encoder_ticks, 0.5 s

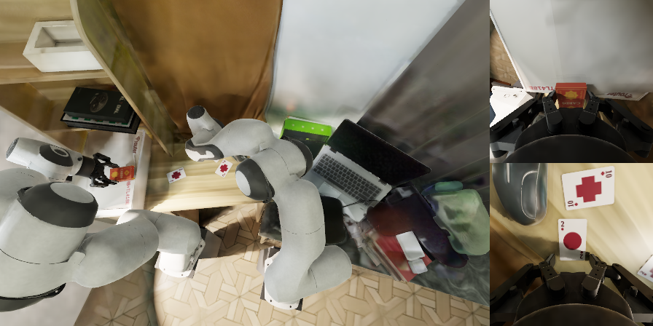R joints 31 45 19 -98 -21 139 128, 446 267 13, 0 0 -100, -92 39 0, 73. L joints 4 -17 69 -144 -2 120 -89, 168 564 169, 18 -39 -90, 91 41 0, 60. Camera -3 -39 1055, 37 9 -92, 25 -97 1
2401,2557,2266,933,1811,3634,3509,73,2088,1849,2834,406,2029,3409,1035,60

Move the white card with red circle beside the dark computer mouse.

2397,2556,2270,932,1815,3630,3500,32,2088,1849,2834,406,2030,3410,1035,32
